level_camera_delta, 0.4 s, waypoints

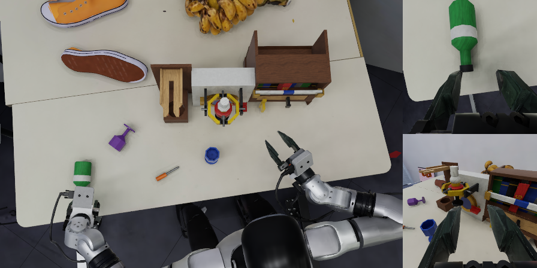R 192 901 167, -59 9 80, 81 0 59, 38. L -339 1046 6, -17 86 49, 97 24 -8, 50. Camera 1106, 0 98 20, 100 0 0

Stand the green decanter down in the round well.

R500500500500500500501 L479500489503493501501
